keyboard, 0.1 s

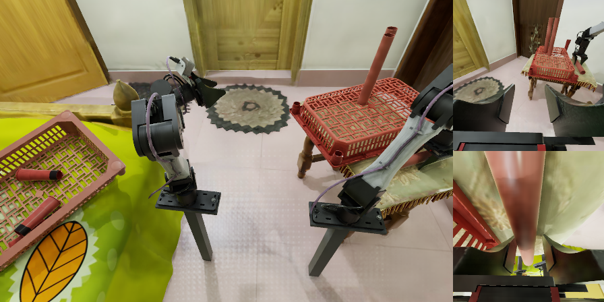R 614 695 554, -6 100 -3, 27 -1 -96, 51. L -63 456 716, 87 -17 47, 47 -2 -88, 61. Camera 720, -5 73 68, 100 7 0

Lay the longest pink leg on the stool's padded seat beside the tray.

R> d2 r11 w1
